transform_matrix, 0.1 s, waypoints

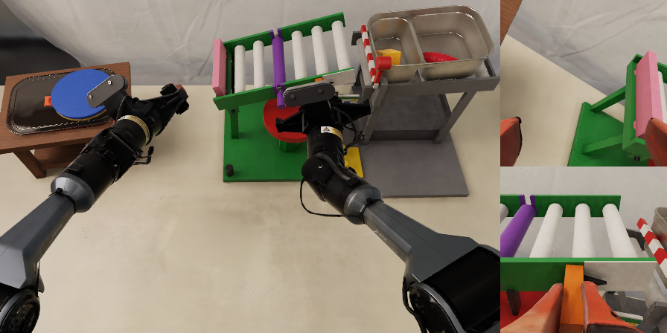R 514 -148 243, 96 -9 -26, -1 -95 31, 15. L 509 152 226, 84 -15 -51, 19 -81 55, 90. Camera -2 -8 849, 51 -1 -86, -2 -100 0
right matrix: 0.276 -0.006 0.961 0.514 0.297 -0.951 -0.091 -0.148 0.914 0.311 -0.261 0.243; gripper: 0.015
left matrix: 0.502 0.189 0.844 0.509 0.560 -0.815 -0.150 0.152 0.659 0.548 -0.515 0.226; gripper: 0.090

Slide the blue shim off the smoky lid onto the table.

right matrix: 0.278 -0.008 0.960 0.514 0.291 -0.952 -0.092 -0.149 0.915 0.305 -0.263 0.243; gripper: 0.000
left matrix: 0.494 0.454 0.742 0.550 0.304 -0.889 0.342 0.249 0.815 0.057 -0.577 0.227
